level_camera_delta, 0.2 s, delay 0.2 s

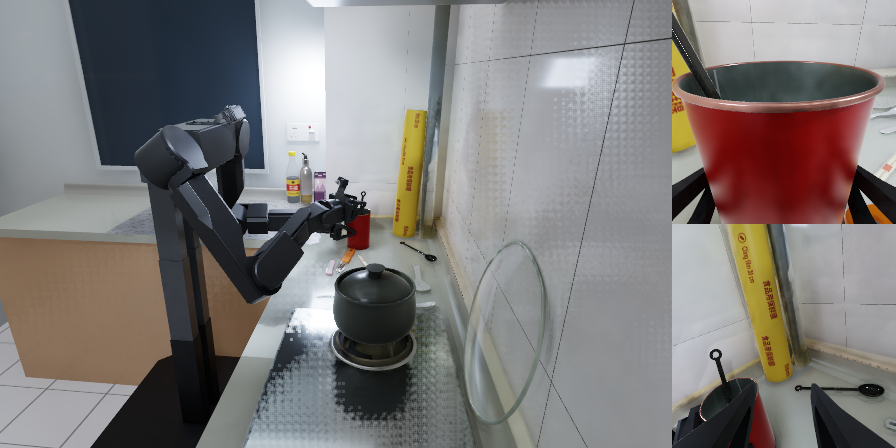R 75 396 1296, 74 -3 68, 67 19 -72, 41. L 78 545 1443, 93 0 -36, -36 0 -93, 85. Camera 614, 0 34 94, 100 0 0

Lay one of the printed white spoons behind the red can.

R509514444493518513501 L500500500500500500492
